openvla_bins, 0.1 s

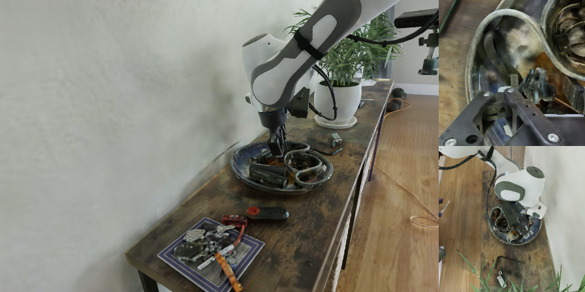R 192 24 806, 32 81 49, -32 58 -75, 54. Camera 421, -7 -90 -43

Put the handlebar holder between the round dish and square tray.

128 129 128 128 128 128 156
